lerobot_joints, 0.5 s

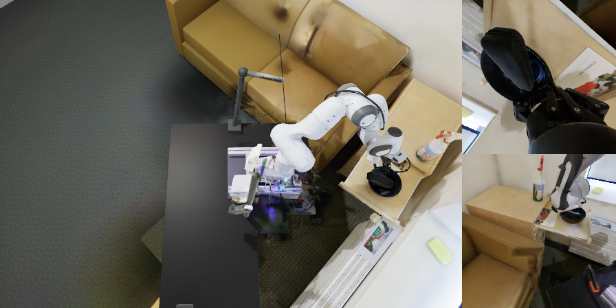R joints 34 45 -26 -120 4 171 19, 611 25 26, 22 -23 -95, 16 97 -20, 6. Camera -291 -560 1757, 0 37 -93, 100 -1 0
{"j1.pos": 33.7, "j2.pos": 45.3, "j3.pos": -26.3, "j4.pos": -120.4, "j5.pos": 4.2, "j6.pos": 171.2, "j7.pos": 18.6, "grip.pos": 7}

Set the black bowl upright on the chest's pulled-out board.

{"j1.pos": 34.3, "j2.pos": 45.9, "j3.pos": -26.9, "j4.pos": -120.2, "j5.pos": 4.2, "j6.pos": 171.3, "j7.pos": 19.4, "grip.pos": 31}
